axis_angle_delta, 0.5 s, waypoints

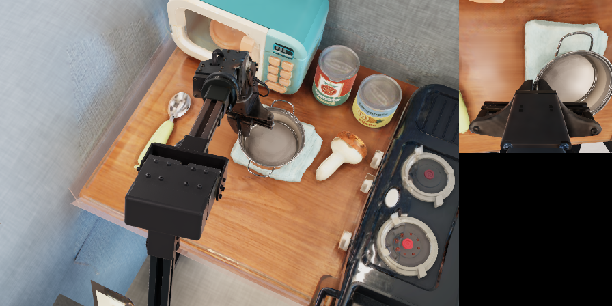R 381 55 61, 0 -11 -99, 0 -99 11, 8. Camera -16 -98 888, 38 17 -91, 41 -91 0

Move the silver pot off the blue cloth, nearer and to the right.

position: -6.7 -2.3 0.7; rotation: 0.70 0.15 -0.69 0.7; gripper: 0.0
